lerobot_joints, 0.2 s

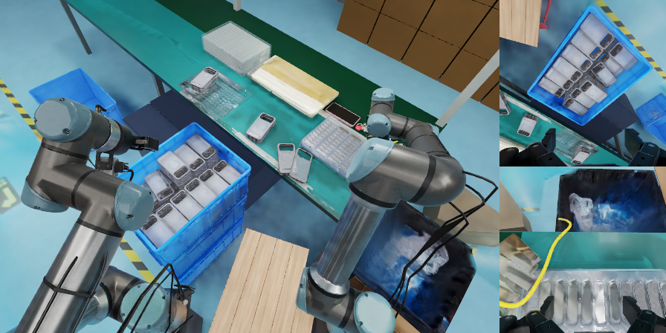R joints 68 -55 83 -110 -109 -68, 625 -507 69, -24 -25 -94, -73 68 1, 87. L joints 71 -127 112 -103 -82 -16, 373 356 420, 48 -2 -88, 2 100 -1, 88. Camera -82 48 1039, 55 0 -84, 3 -100 3
{"right_j1.pos": 68.1, "right_j2.pos": -55.4, "right_j3.pos": 83.0, "right_j4.pos": -110.1, "right_j5.pos": -108.8, "right_j6.pos": -67.7, "right_grip.pos": 99, "left_j1.pos": 71.3, "left_j2.pos": -126.7, "left_j3.pos": 111.7, "left_j4.pos": -102.9, "left_j5.pos": -82.4, "left_j6.pos": -15.6, "left_grip.pos": 100}

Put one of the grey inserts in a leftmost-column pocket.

{"right_j1.pos": 67.8, "right_j2.pos": -55.7, "right_j3.pos": 83.6, "right_j4.pos": -110.5, "right_j5.pos": -108.9, "right_j6.pos": -68.0, "right_grip.pos": 99, "left_j1.pos": 71.3, "left_j2.pos": -126.7, "left_j3.pos": 111.7, "left_j4.pos": -102.9, "left_j5.pos": -82.4, "left_j6.pos": -15.6, "left_grip.pos": 100}
